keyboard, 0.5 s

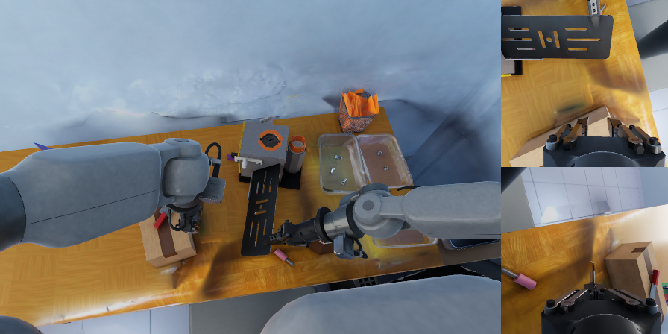R 39 862 210, -71 70 -2, -70 -71 11, 2. L -124 766 230, -1 100 0, -13 0 -99, 30. Camera 990, 0 90 44, 100 0 0

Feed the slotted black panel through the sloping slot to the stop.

R> d2 w12 x2 L> x1
